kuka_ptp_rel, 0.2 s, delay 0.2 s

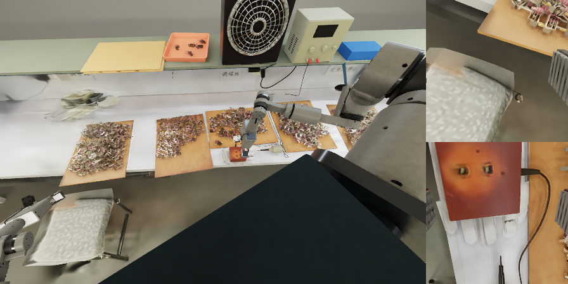R joints -89 62 73 -113 31 85 -18, 408 -411 86, 21 -7 -98, 85 -49 22, 81. L joints 74 105 -95 -79 10 44 -17, 602 436 108, 73 0 -68, 0 -100 -1, 81. Torso joints 257. Base. Head -31 54. Camera 53 -32 833, 50 -30 -81, -51 -86 0

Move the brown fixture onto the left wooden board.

R: PTP_REL {A1 0.00, A2 -0.08, A3 0.14, A4 -0.02, A5 0.15, A6 -0.05, A7 -0.10}
